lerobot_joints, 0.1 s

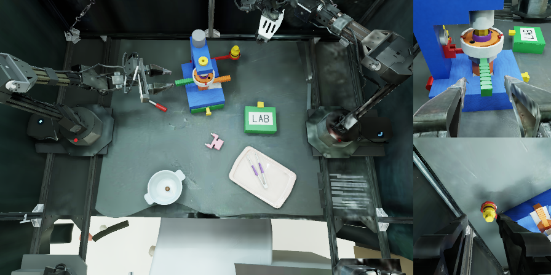R joints -49 5 3 6 72 -25, 299 -178 184, 7 18 -98, -91 40 1, 39. L joints 41 -11 69 37 -51 -18, 147 144 150, 21 -96 -21, -98 -21 0, 40. Camera -300 20 983, 27 -1 -96, 1 -100 1
{"right_j1.pos": -48.8, "right_j2.pos": 4.6, "right_j3.pos": 2.6, "right_j4.pos": 5.6, "right_j5.pos": 71.6, "right_j6.pos": -25.1, "right_grip.pos": 61, "left_j1.pos": 41.2, "left_j2.pos": -11.2, "left_j3.pos": 69.4, "left_j4.pos": 36.8, "left_j5.pos": -51.3, "left_j6.pos": -17.9, "left_grip.pos": 62}

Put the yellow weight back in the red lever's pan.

{"done": true}
